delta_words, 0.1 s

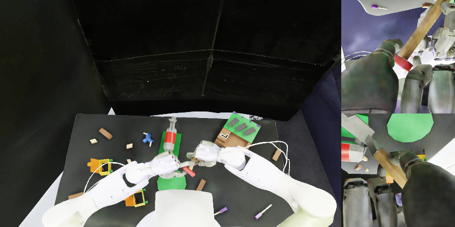R 117 1105 347, -36 93 4, 73 31 -61, 14, tips -37 -92 191, -35 -111 190, -18 -81 94, 4 -77 91, 19 -89 78. L 83 1033 287, 78 62 10, 49 -70 53, 34, tips -44 80 195, -42 122 195, -19 77 97, 5 76 97, 19 85 80. Camera 1285, 1 88 48, 100 -1 0

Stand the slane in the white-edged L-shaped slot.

R right 0 close 14t500500500 L right 2 down 2 tipaway 0 open 2t500500500i500500500
